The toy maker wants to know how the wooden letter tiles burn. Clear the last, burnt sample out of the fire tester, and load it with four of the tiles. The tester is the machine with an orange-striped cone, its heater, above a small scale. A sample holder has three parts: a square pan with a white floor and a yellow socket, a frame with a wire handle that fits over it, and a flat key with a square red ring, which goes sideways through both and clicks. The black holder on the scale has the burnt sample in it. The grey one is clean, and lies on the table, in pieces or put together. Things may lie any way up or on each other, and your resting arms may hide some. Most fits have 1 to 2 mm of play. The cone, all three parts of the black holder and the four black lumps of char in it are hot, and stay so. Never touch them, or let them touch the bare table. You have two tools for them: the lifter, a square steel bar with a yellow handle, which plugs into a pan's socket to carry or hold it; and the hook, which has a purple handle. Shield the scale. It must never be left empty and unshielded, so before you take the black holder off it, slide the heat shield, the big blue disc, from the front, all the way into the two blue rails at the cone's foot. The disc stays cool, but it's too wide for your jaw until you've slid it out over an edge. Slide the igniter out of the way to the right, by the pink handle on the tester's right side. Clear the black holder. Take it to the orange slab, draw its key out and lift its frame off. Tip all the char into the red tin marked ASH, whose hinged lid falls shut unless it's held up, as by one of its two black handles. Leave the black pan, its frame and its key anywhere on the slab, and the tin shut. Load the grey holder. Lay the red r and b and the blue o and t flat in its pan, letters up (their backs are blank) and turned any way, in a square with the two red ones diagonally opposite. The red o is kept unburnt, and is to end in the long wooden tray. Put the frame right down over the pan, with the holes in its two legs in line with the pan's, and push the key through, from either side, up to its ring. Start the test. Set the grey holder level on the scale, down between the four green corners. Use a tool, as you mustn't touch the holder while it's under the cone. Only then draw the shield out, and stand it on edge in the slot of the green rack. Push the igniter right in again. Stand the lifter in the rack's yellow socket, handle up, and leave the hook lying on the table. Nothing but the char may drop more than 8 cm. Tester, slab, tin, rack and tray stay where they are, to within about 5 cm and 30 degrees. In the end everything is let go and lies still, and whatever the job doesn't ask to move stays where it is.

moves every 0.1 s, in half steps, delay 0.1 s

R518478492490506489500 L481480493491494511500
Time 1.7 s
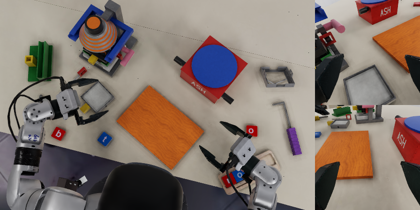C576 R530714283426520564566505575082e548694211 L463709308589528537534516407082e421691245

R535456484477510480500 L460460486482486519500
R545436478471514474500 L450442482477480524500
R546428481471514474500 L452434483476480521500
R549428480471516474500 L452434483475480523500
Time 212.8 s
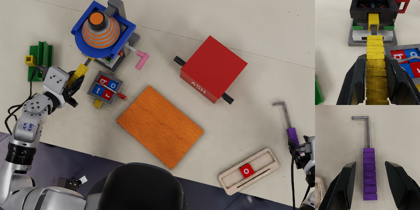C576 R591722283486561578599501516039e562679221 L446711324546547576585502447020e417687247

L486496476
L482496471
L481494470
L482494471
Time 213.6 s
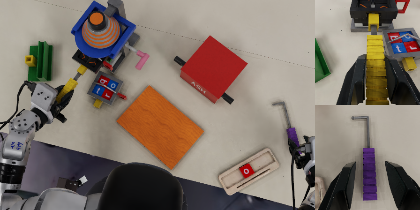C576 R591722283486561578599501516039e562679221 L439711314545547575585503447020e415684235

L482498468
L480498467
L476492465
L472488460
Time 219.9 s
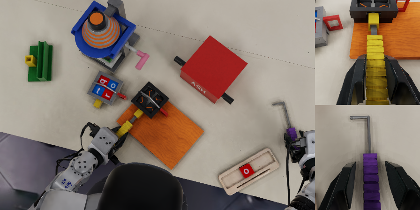C576 R590727287487560579599501516039e561681226 L476723288555550567576502436020e425692223

R498508499497498501468
R497506501497498501468
R496506500497498501481
R495506497497498501491
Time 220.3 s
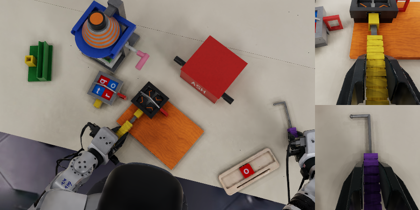C576 R590727287487560579599501516018e561682228 L476723288555550567576502436020e425692223

R495506497497498501490
R497506498497498501490
R497486498
R499464497
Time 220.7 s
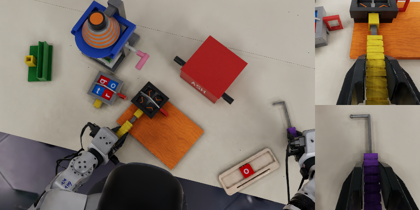C576 R590727287486560578599501517018e561681227 L476723288555550567576502436020e425692223

R498466499
R501470510506502501490
R505480512507502500490
R508484507505502499490
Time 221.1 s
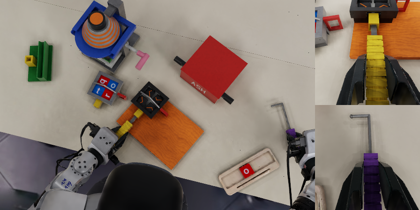C576 R588725286484563576598503518018e562680225 L476723288555550567576502436020e425692223

R508484507505502499490
R508484507505502499490
R506488506
R504492505
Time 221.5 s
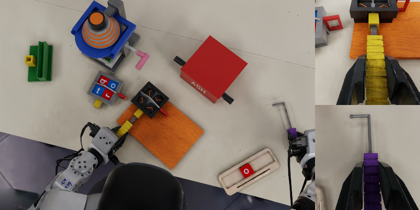C576 R589724286484562577598503517018e562680225 L476723288555550567576502436020e425692223

R503494502
hold
hold
hold
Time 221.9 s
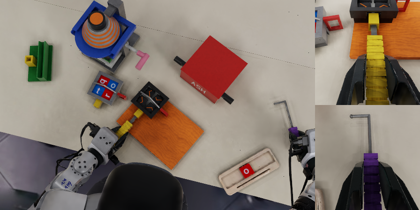C576 R589723287485561578598502517018e562679224 L476723288555550567576502436020e425692223

hold
R461474503497488498490
R423446508493478496490
R389428516493468496490
R377422523496466500490
R392436518496472500490
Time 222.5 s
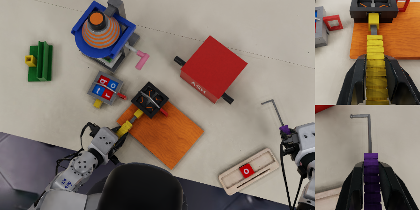C576 R578715287478565573596500529018e564673218 L476723288555550567576502436020e425692223

R406450514496476500490
R416460509496478500490
R447474504497486501490
R446484505497486498490
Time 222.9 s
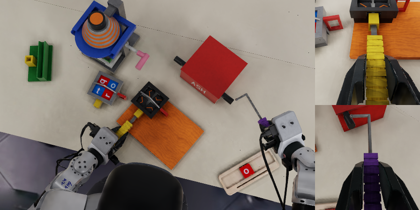C576 R562706289468567566590500544018e565667217 L476723288555550567576502436020e425692223

R436490506497482498490
R417492507493476496490
R444500500494486499490
R444510500492486498490
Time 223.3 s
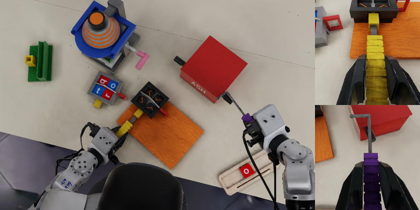C576 R551702291462569562584499554018e565665220 L476723288555550567576502436020e425692223

R436520502492484498490
R420520506492476498490
R444524497491484499490
R446528496490486497490
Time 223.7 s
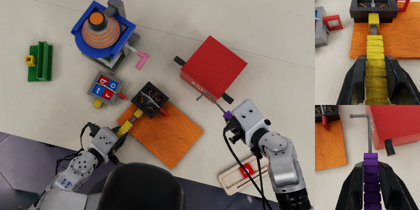C576 R540703292456571555578499563018e565667225 L476723288555550567576502436020e425692223

R439530501490484497490
R429526507493480496490
R451526501493484496490
R466532499494490494490
